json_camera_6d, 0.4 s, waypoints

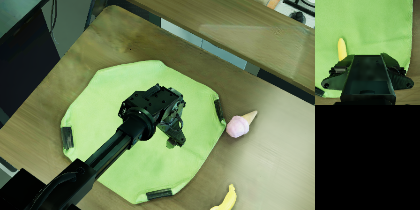R 8 52 749, -2 37 93, 74 63 -24, 45. Camera 756, 0 -42 -91
{"arm": {"position": [0.008, 0.052, 0.749], "rotation": [0.675, -0.681, 0.284, 0.737, 0.631, -0.240], "gripper": 0.045}}

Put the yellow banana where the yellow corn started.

{"arm": {"position": [0.125, 0.168, 0.702], "rotation": [0.695, -0.651, 0.305, 0.719, 0.636, -0.281], "gripper": 0.046}}
